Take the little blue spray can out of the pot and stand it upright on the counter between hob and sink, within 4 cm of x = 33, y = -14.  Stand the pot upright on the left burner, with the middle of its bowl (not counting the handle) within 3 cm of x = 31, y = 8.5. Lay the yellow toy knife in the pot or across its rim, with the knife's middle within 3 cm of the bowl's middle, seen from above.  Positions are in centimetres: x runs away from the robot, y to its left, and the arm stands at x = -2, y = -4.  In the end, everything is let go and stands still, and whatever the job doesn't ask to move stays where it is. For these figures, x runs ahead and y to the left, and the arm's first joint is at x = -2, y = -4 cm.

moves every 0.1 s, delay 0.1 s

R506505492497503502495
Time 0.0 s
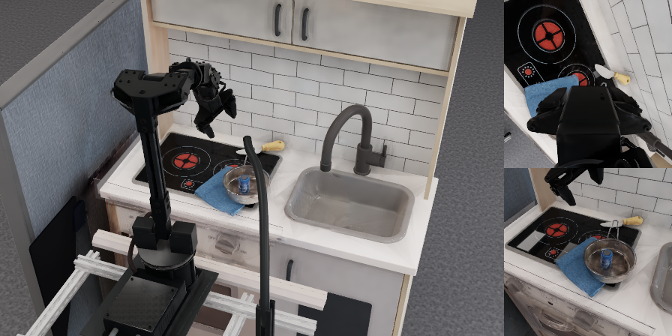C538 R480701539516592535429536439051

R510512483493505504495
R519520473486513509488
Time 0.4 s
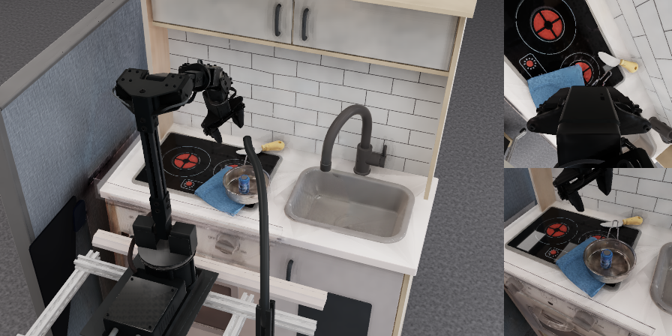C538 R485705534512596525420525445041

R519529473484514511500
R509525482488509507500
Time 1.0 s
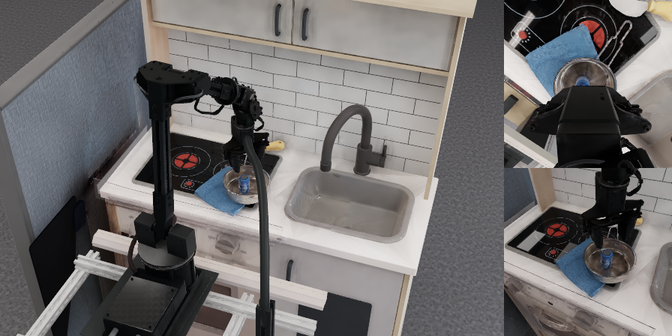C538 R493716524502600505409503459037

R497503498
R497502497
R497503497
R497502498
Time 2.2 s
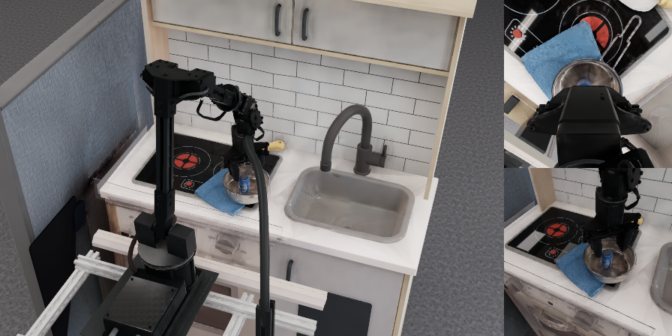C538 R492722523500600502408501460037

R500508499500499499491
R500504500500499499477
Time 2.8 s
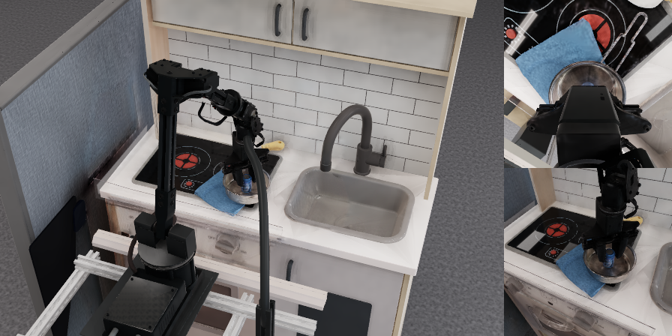C538 R492725523500600502408501460021

R500484499
R503476502
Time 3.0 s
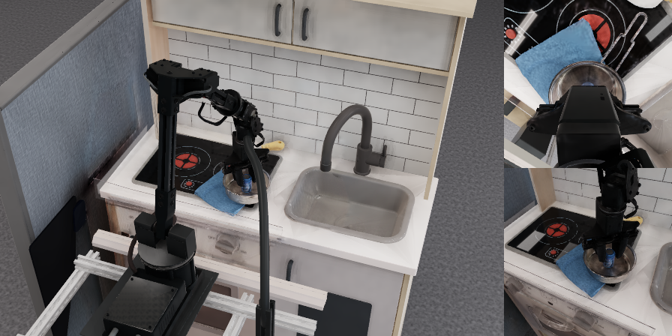C538 R492725523499600502408500460021

R507470505502501499490
R510477507502502498490
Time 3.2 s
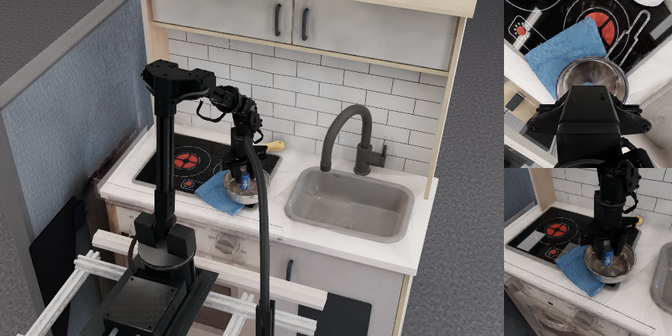C538 R491721522498600500408498460021

R512484506502503498490
R509491504
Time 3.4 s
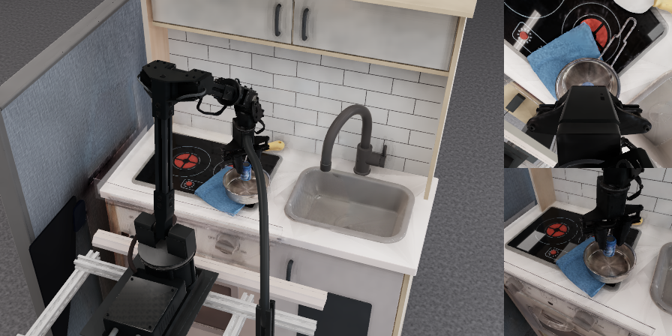C538 R493717524498600501408499461021

R506495502
R503497501
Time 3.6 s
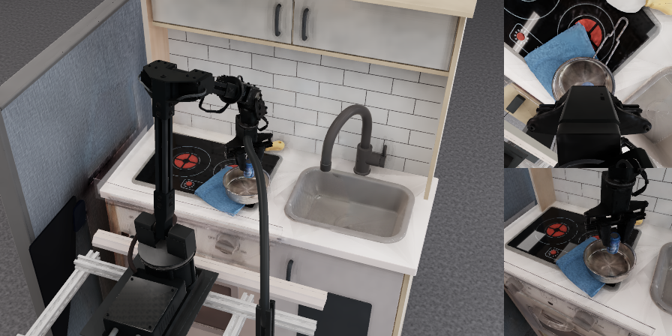C538 R494716524498600502407499462021

R503498500
R503498500
R503497501
R502498501
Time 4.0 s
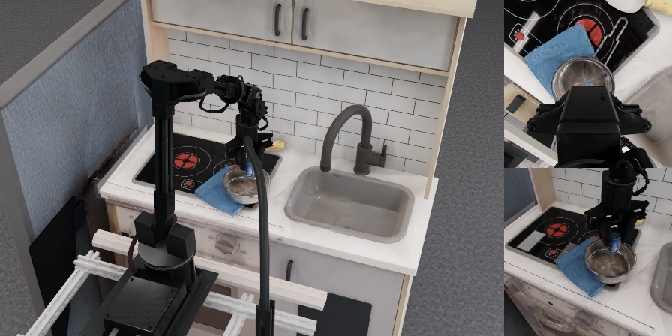C538 R494716524499600502407499462021

R502498501
hold
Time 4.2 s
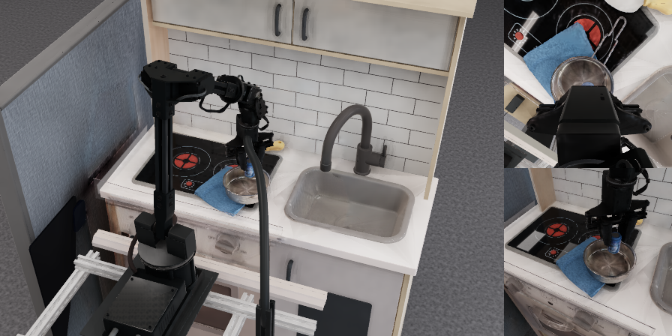C538 R494716524499600502407500462021

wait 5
R511500505500503500490
R522499511500506500490
R537502517499514500490
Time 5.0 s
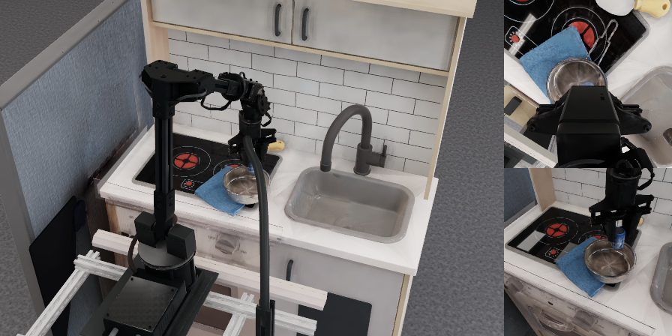C538 R497714526501600504407502464021

R546508521498519501490
R537525516499518501490
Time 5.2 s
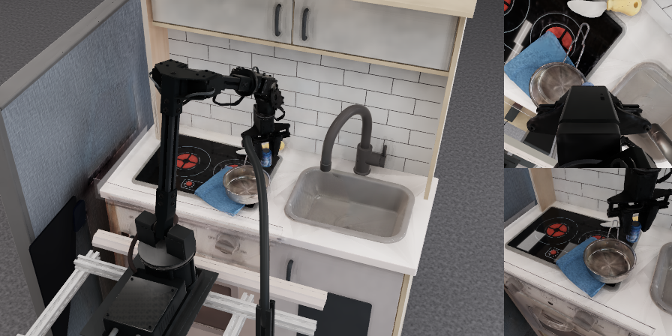C538 R505713531501600504403502475021

R523540508499516501490
R508541502498509502490
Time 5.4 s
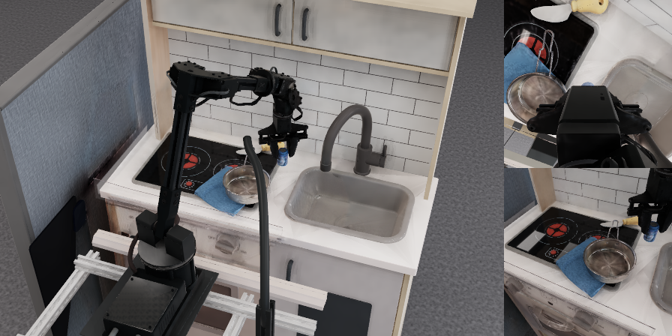C538 R512718533501600503401501487021

R502532501499503502490
R500519500
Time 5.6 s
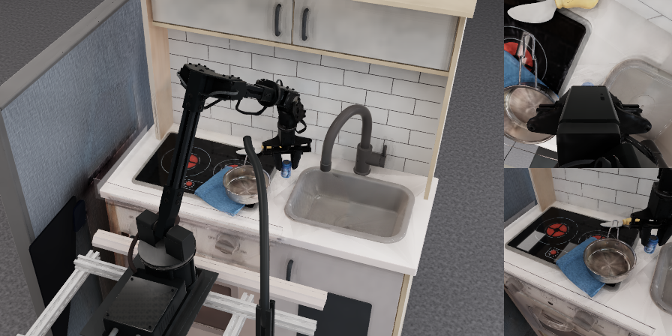C538 R514725533500600502400501492021

R499512499
R498508500500500500518
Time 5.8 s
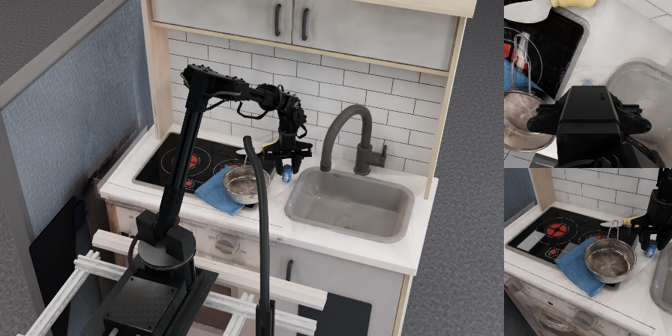C538 R514727534501600502400501492021

R498508499499500501518
R498506499499500501513
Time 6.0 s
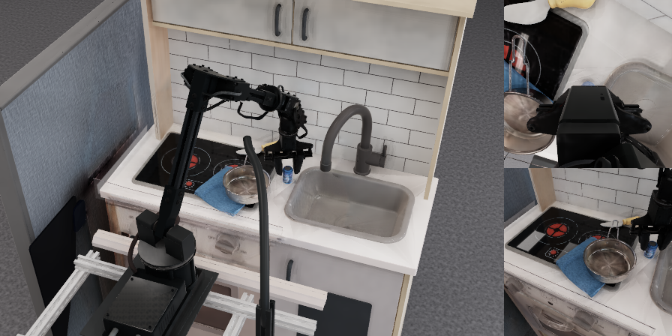C538 R514728534501600502400501492030

R497506499
R497505499
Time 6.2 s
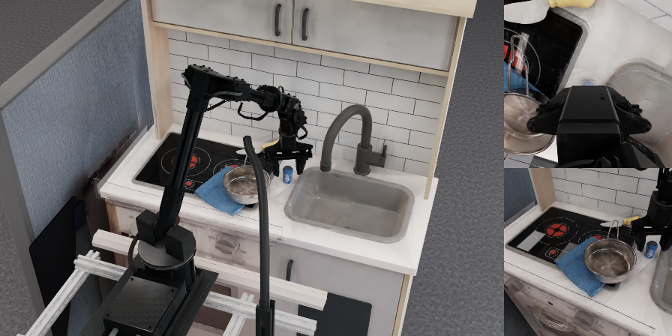C538 R514728534501600502400501492037

R497505499
R498504500
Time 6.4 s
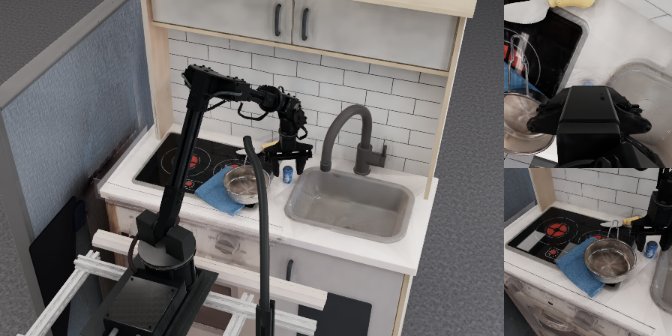C538 R514728534501600502400501492037

R499502500
hold
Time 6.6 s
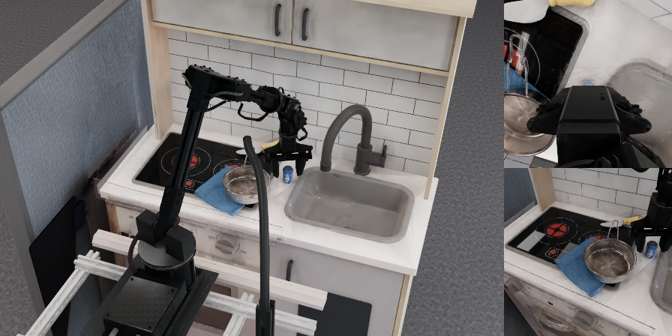C538 R514729534501600501400501492037

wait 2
R499487500
R500473500
R494459494501500500496
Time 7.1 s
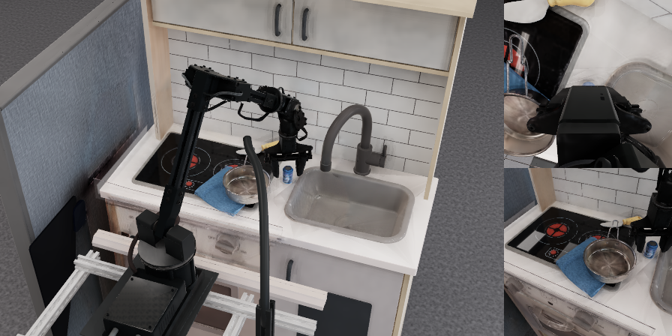C538 R514728533500600501400500492037

R490448489
R482470480501501499490
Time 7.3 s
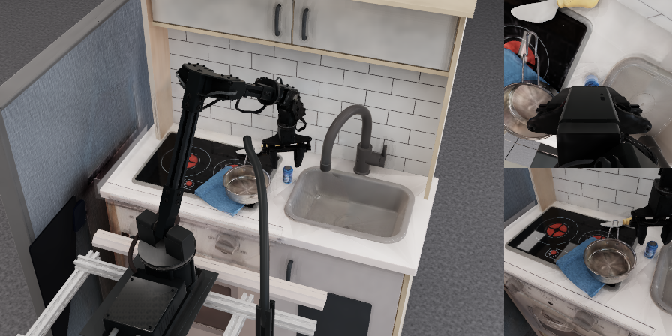C538 R513719533500600502400501492036

R475498472500500499492
R480515477499500500495
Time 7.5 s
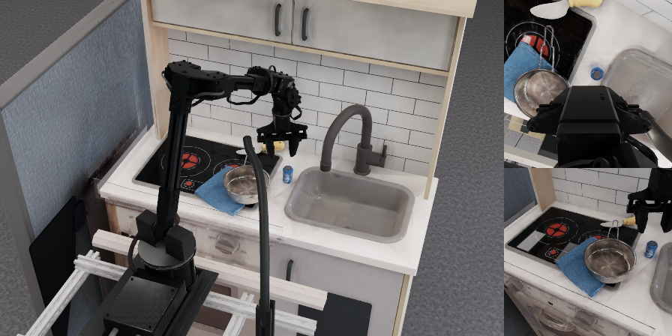C538 R509715528501600503400501493030

R489515488
R496507496
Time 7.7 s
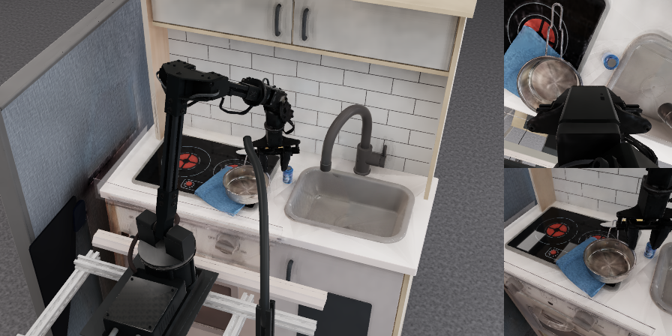C538 R506718524501600502400501494027

R498502497
hold
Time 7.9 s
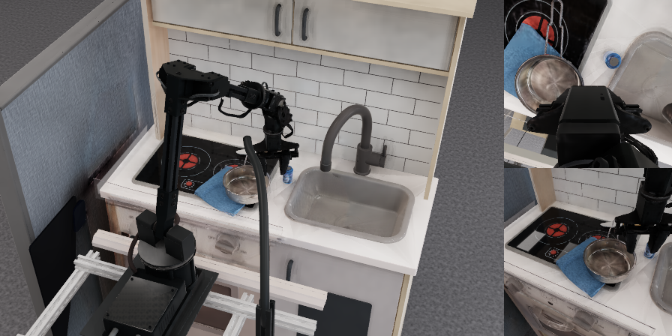C538 R506719523501600502400501494027

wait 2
R499507499
R499515500
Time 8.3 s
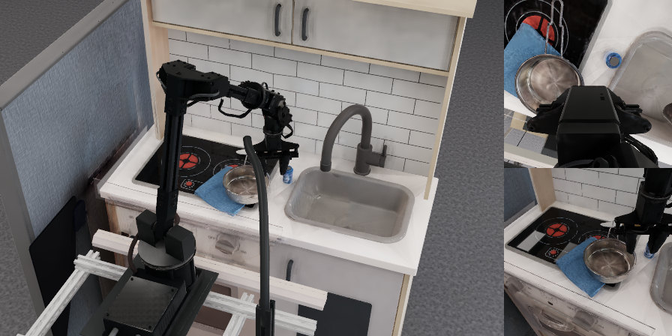C538 R506720523501600503400501494027

R499518499
R498520498
